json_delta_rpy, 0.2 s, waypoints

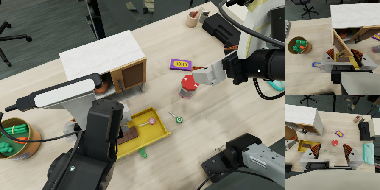R 239 -247 281, 70 6 -71, 9 -100 1, 108. L 289 85 175, 71 -9 -69, -14 -99 -1, 84. Camera 66 58 659, 41 -21 -89, -46 -89 0

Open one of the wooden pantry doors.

{"right": {"position": {"x": 17.7, "y": -9.3, "z": -50.0}, "rotation": {"roll": 2.8, "pitch": 18.9, "yaw": -12.5}, "grip": 0.93}, "left": {"position": {"x": -6.4, "y": 20.2, "z": 0.0}, "rotation": {"roll": 0.1, "pitch": 0.7, "yaw": -2.6}, "grip": 0.77}}
